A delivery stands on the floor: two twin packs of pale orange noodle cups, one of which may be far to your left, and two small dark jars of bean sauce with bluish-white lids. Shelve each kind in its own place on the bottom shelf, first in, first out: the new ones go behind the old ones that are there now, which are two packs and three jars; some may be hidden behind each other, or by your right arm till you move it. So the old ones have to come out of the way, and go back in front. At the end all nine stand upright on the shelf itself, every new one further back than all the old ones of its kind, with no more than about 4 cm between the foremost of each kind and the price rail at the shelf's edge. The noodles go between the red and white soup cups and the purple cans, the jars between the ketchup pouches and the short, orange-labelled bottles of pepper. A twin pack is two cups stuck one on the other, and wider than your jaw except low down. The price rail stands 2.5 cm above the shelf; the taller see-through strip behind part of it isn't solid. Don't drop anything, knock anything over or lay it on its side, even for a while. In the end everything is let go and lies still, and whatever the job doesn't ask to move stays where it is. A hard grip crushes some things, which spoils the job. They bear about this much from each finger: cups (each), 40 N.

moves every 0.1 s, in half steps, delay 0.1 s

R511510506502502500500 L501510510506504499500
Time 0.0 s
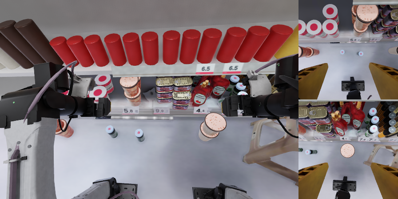C556 R573609309500587550600501498094 L439607317503587549600499495094

R522520513506504499500 L501520518512508500500
R544544524512506500500 L505538536528518498500
R561560528516508500500 L511546545540526494500
R576576533522508499495 L517558546547532491500
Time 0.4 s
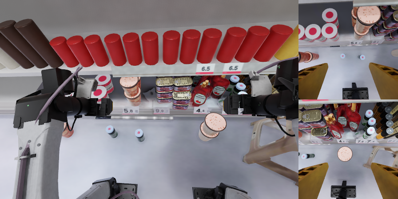C556 R579614314503584554600501493094 L438613323505582557600501491094

R582588539526506498495 L523568549549538487500
R582596537528504498489 L529572544548540485500
R578598535528502498489 L532570542548542481500
R567592533528500498489 L535564533545542479500
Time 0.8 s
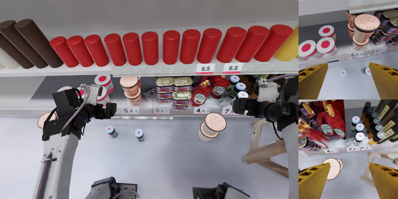C556 R596629322512573567599499484083 L438627335517562577597502477094

R561592534528500500489 L536558527543542478500
R545588530522498501489 L535558521535540477500
R530580526519496503492 L535564515529540476500
R513558522515494504500 L534558511527538476500
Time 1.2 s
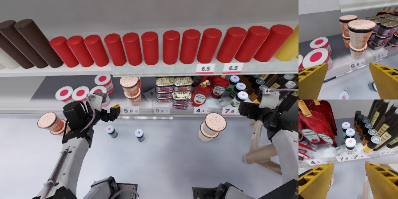C556 R609642329517558579598498480066 L441637342534537586592504462094

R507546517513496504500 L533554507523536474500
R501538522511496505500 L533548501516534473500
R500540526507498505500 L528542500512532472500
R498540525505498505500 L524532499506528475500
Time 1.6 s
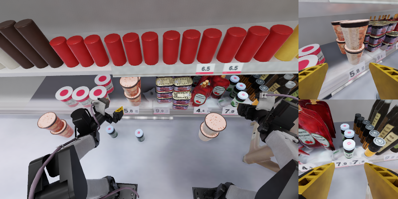C556 R612649334517551584598498481064 L444645346550517585585506448094

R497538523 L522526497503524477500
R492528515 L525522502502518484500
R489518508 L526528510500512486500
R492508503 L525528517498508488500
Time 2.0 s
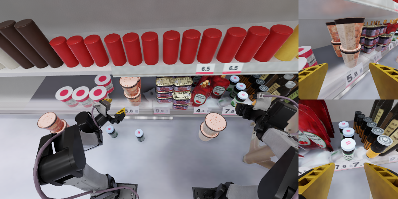C556 R613653337517550585598500481064 L446650348559508581581503441094

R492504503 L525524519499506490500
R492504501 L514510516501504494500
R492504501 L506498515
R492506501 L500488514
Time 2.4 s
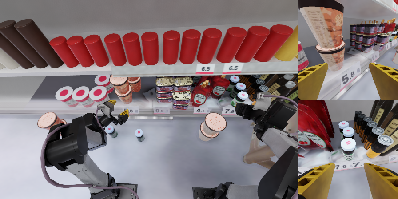C556 R612653337516550585598500481064 L450655348562507578579498438094

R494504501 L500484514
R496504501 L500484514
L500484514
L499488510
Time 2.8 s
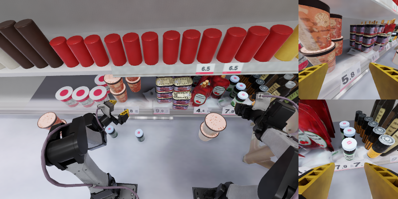C556 R612654337516550585598501481064 L450655349562506578578498438094

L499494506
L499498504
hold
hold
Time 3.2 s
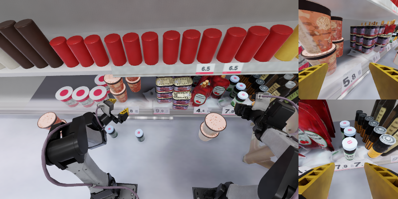C556 R612654337515550585598501482064 L450654350562505578578499438094

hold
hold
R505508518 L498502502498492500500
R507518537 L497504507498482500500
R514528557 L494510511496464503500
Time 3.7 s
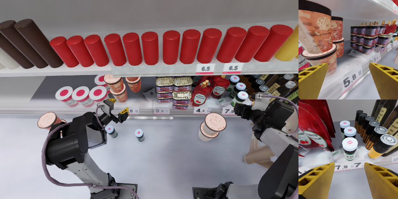C556 R611656338514550585598501482064 L450654351561505579579499439094

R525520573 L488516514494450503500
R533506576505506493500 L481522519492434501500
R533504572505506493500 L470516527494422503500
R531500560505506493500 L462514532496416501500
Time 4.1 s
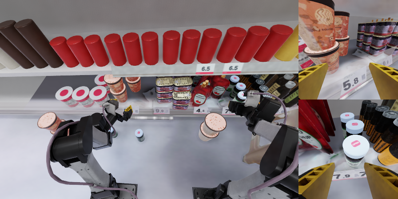C556 R611664348511552585599503485064 L452656354543508590590499457094

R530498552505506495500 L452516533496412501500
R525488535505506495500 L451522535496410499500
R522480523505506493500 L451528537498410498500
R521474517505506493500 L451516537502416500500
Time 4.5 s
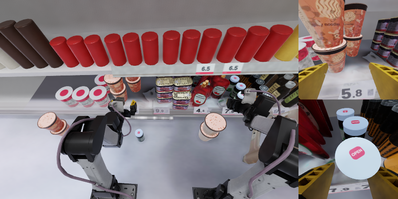C556 R613668354511552585599504484064 L452659361509509599600500491094

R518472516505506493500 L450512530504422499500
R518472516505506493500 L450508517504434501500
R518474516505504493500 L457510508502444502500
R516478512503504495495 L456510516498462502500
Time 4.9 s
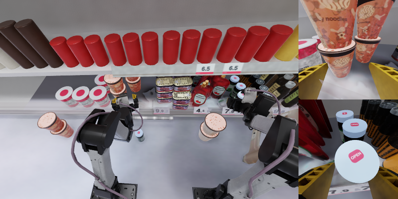C556 R613667355513551585599503483064 L450660367476506597597500524094

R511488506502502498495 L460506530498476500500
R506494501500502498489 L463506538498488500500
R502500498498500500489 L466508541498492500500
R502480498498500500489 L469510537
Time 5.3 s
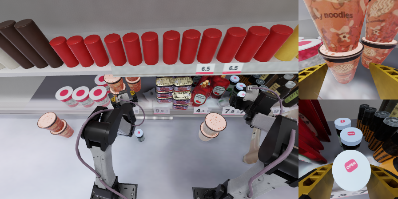C556 R615664356515549586598501482052 L446660372464505593593500536094

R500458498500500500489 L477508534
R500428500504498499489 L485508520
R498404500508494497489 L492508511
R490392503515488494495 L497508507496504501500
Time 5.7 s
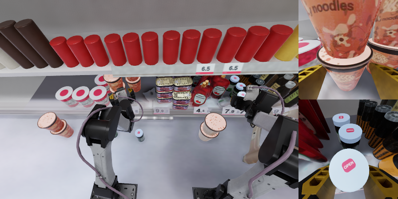C556 R615665355514556582598503481042 L442660377461504592592499539094

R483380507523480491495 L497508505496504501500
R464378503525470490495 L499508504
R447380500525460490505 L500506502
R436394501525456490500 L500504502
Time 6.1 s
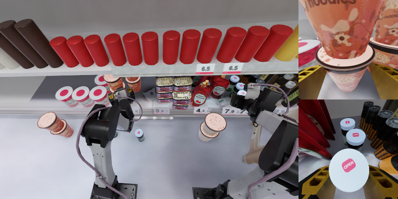C556 R611659353508556583599505488042 L442661377462505592593500538094

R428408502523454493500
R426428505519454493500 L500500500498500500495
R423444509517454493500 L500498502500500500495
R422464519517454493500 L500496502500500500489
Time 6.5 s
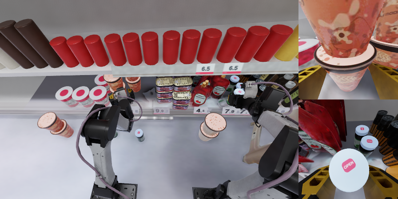C556 R603655353493553584600505505042 L442662377463506593593501537091

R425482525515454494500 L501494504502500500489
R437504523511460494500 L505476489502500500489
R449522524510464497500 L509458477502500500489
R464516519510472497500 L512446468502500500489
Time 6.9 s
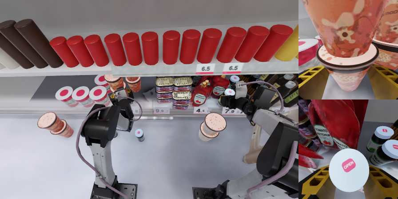C556 R593658355479553582598504522042 L442662377463507593593501537079

R474508514512476496500 L510434458504498499489
R479488511514482496500 L510436468508498499495
R483476511514484498500 L505444479510498499495
R483472507512486498500 L498458484510496499495
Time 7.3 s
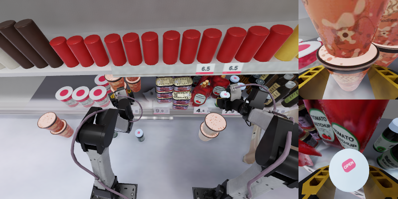C556 R591664357475554580596503527042 L444658374465509593594502535078

R483472507512488500500 L496466484508496499505
R483472507512488500500 L498468484508496499500
R485472506510488501500 L498466484508496499500
R486476504508490501500 L498468488508496499500
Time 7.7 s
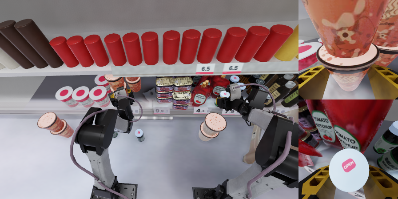C556 R590663357474553581596503529042 L444657373465509593594502535078

R490478503508492499500 L497472492506496499500
R494480503506496499500 L495486495
R499482504 L497496496
R503484504
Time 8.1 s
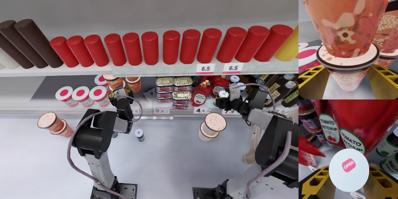C556 R589663357470551581594503533042 L443653372463506593593501537078

R505484503
R505486503
R505486503
R502488502
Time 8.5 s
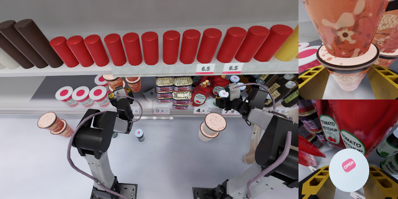C556 R589662357470551581594503533042 L443653372463507593593501537078

R502490502
R502494500
hold
hold
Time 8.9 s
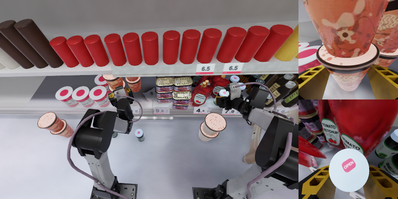C556 R589661358470550581594502533042 L443653372463507593593501537078

hold
R502514498 L511502476
R503524495 L519504451
R501538492 L516500457
R500554486492500503500 L505494481
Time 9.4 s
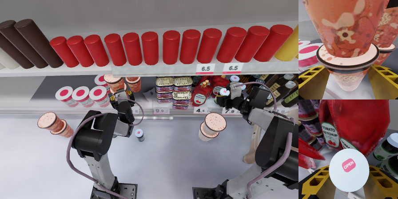C556 R589659359471547583594499533042 L446655367464508593593502536078

R497560480489500506500 L495492497
R495564479487500508500 L494494499
R493566477485500508500 L494494499
R493566477485500508500 L496494499
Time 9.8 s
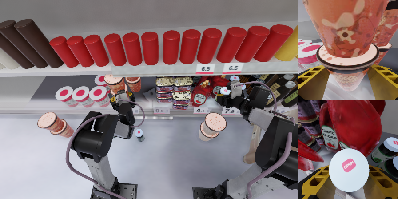C556 R590658360472545585594496533042 L446654366464507593593501536078

R493566477483500509500 L500496488
R493566477483500509500 L506498475
R493556481487500506500 L515500462
R496536486491500505500 L519498453
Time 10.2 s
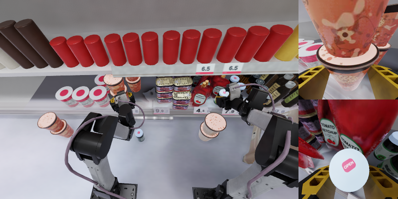C556 R589662358471548583594499534042 L447653363463507593593501537078

R499514494496500503531 L522498442
R502504498498502500531 L523500436
R506498489498502500516 L526500428
R511492480 L525502422
